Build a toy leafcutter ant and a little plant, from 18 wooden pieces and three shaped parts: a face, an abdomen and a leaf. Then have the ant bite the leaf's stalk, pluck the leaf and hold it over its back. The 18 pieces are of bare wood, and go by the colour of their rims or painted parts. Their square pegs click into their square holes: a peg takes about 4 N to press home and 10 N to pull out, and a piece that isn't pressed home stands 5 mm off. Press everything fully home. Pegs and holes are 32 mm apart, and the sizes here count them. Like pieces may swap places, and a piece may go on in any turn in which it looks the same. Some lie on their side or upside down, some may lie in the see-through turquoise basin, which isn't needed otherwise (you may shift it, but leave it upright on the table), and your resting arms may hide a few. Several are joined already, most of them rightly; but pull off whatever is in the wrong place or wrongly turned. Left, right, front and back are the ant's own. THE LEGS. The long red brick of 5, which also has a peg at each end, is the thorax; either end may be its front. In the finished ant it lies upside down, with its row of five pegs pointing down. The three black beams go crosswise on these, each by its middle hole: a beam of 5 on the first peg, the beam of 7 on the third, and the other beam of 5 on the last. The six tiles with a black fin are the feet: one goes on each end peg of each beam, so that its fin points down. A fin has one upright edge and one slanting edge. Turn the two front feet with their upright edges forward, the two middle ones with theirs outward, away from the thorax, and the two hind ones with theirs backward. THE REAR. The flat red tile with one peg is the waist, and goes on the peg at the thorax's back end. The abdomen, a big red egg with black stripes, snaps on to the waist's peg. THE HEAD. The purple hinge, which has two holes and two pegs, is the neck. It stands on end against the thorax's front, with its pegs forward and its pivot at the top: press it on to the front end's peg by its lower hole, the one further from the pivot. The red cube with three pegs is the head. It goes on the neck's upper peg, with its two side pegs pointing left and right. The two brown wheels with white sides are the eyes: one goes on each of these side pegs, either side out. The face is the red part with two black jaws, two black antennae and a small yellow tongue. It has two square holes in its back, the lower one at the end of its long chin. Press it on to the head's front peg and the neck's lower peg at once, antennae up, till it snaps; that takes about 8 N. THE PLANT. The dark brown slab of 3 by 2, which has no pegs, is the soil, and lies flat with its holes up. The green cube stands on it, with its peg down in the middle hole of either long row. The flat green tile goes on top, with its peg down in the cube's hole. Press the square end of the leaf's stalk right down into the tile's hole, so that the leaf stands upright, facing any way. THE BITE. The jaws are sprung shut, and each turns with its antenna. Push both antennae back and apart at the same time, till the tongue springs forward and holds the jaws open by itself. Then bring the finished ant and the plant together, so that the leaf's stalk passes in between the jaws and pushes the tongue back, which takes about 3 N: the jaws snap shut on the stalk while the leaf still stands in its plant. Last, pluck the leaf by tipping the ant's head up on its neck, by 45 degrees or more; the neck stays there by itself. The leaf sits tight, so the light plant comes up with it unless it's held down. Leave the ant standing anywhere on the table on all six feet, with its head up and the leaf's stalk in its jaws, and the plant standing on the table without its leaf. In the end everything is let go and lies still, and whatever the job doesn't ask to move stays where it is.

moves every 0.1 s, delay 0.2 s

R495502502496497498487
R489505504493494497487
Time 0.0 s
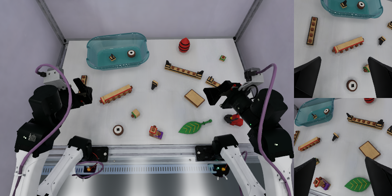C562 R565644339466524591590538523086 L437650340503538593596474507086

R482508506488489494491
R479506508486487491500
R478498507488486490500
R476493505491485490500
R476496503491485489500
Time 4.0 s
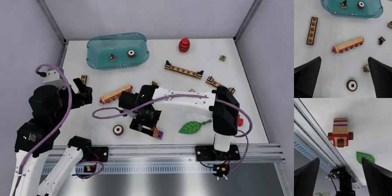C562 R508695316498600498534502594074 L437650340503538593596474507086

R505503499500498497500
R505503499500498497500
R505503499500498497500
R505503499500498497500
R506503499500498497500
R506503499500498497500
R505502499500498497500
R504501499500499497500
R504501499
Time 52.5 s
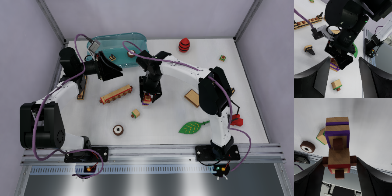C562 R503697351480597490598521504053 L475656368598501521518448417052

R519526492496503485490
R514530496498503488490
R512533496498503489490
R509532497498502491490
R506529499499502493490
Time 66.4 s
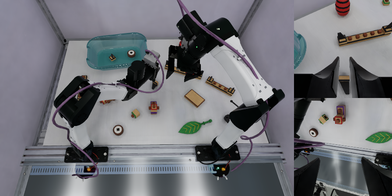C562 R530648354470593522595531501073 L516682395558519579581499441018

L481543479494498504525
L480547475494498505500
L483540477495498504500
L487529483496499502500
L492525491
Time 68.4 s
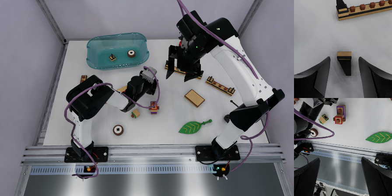C562 R530648354470593522595531501073 L512705388556526579582500442052

L492511494497499501500
L492511494497499501500
L492512494496499501500
L493512494496499501500
L493512494496499501500
L493512494496499501500
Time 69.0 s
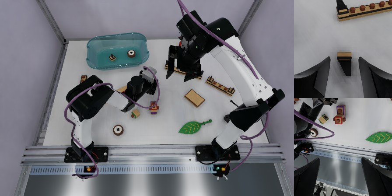C562 R530648354470593522595531501073 L512705388556525579582500442052

L493512494496499501500
L493512494496499501500
L493510495497499501500
L495507497
L497503499
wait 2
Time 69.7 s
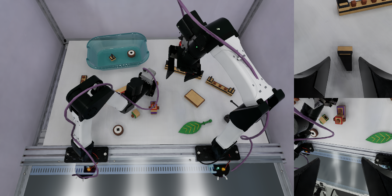C562 R530648354470593522595531501073 L510707386555528579582500443052

L502509503
L504515506
L506519508
L507512509
L510499512503500496500
L511494513504500495500
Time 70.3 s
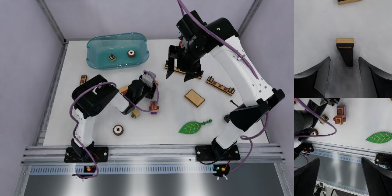C562 R530648354470593522595531501073 L510716386554532578582501443052

L510497512503500496500
L509499511502501497500
L507501510
L506503509
L505505509
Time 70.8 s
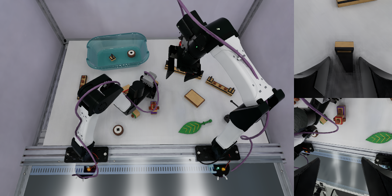C562 R530648354470593522595531501073 L512716388555527579582499443052

L504505508
L502505506
L501505505
L500505505
L500505505
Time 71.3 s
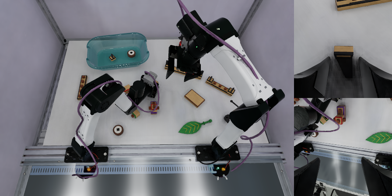C562 R530648354470593522595531501073 L513716389555525579582499443052

L501505504
L500505504
L500505505
L500505505
L500505505
L501505504
L501505505
L500505504
L500505502
L500505502
L500505502
L500505502
L500505502
L500505502
L500505501
L500505500
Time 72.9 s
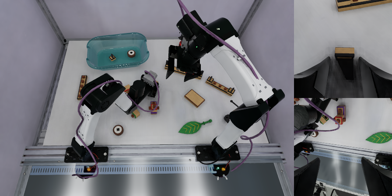C562 R530648354470593522595531501073 L513716391555525579582499443052

L500505499
L500505498
L500505498
L500505498
L500505498499500501466
L500505498499500501466
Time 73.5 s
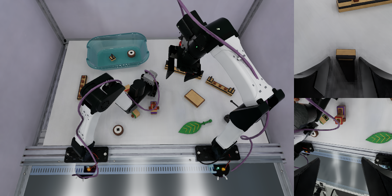C562 R530648354470593522595531501073 L513716391555526579582499443048

L500505498499500501475
L500505497499501501488
L500505497499501501488
L500505497499501501488
L500484497
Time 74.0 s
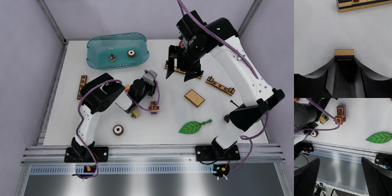C562 R530648354470593522595531501073 L513716391555526579582499443031

L500464497500500500490
L500444498
L502424500
L504416504505500496490
L506420507506500495490
L505431507505500495490
L503440505504500497490
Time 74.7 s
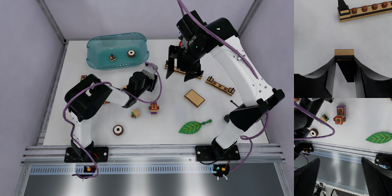C562 R530648354470593522595531501073 L513698391555528579582499443031

L488438511502498500490
L475429518501496502490
L463441524500494504490
L459459525499494507490
L461485520496495509490
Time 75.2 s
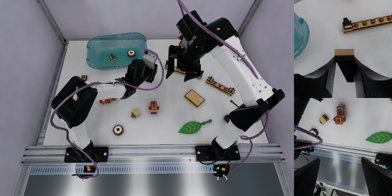C562 R530648354470593522595531501073 L508683397550533580585500447031

L461500516493496511490
L461499515493496510490
L462497517494496509490
L461495516494496508490
L460496514494497508490
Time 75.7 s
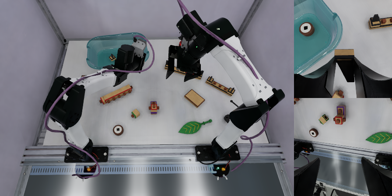C562 R530648354470593522595531501073 L491684404538548579589504455031

L460495512494497508490
L459493510494497507490
L459491508494497507490
L460491506494498506490
L458491503493498506490
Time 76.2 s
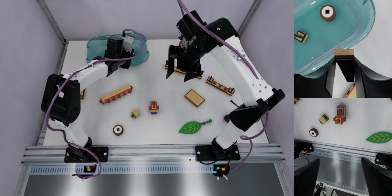C562 R530648354470593522595531501073 L473686408527561574592507461031

L458491501492497505490
L459491499492497505490
L459490496492497504490
L459490493492498504490
L459490491491498503490
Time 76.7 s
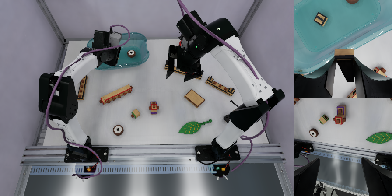C562 R530648354470593522595531501073 L455687408517573567594508467031

L459489489491498503490
L460488487491498502490
L461489485491498502490
L462488481490498501490
L463487479490498500490
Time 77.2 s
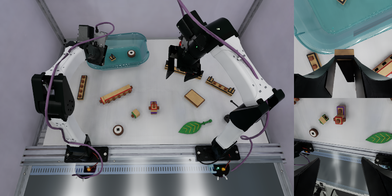C562 R530648354470593522595531501073 L437686403510582556596506474031

L465487478490498500490
L466485475490498499490
L468485472489498498490
L469485471489498498490
L471484468489498497490
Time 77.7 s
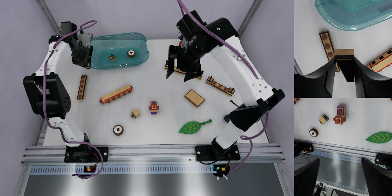C562 R530648354470593522595531501073 L420682394507590542598501482031

L473484466489498496490
L475484464489498495490
L476487462488497494490
L477490460487497493490
L482493463488497493490
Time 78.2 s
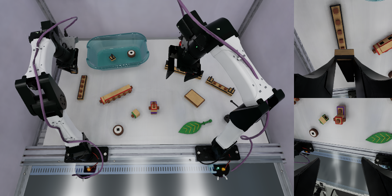C562 R530648354470593522595531501073 L409679383508595530599495490031

L488508467487498493490
L494520472487500492490
L498529476487500492490
L502539481488501493490
L505544485490502494490
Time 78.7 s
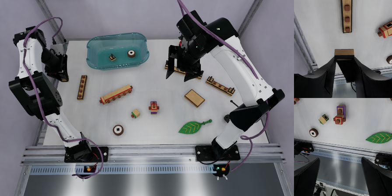C562 R530648354470593522595531501073 L401682372514598515599486498031

L506542491493502495490
L504530498498502497490
L505525501
L506521501502502499490
L507520499502502499490
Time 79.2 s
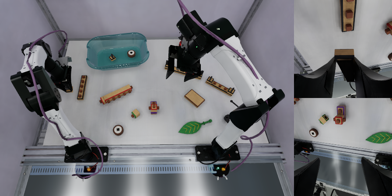C562 R530648354470593522595531501073 L402698368520598503598480501031

L507517500
L507515500
L507513500
L507511500
L508510499
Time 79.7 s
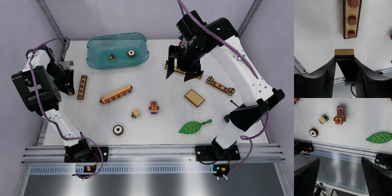C562 R530648354470593522595531501073 L402703367520598503598480501031

L508510499
L509510498
L509507499
L509505499
L508503499
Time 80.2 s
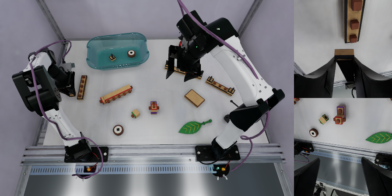C562 R530648354470593522595531501073 L403706367519598504598480501031

L508503498
L508502498
L508502498
L509502497
L509502497
L509502497
L509502497
L508502497
L507501498
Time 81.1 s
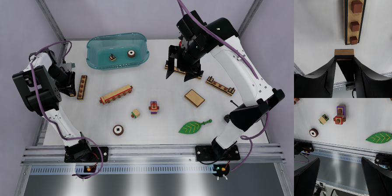C562 R530648354470593522595531501073 L403707367519598504598481500031

L504498500
L502497501
L502498500
L502497500
L502497500
L502497500
L502497500
L502497500
L502498500
L501497500
L501497501
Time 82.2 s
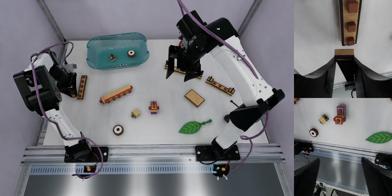C562 R530648354470593522595531501073 L404708367521598503598479500031

L500497501
L500497501
L501500501500500500490
L503502501499501500490
L504505501498501499490
L504506501
L504508501
L503509500497500499490
L503508500497500499490
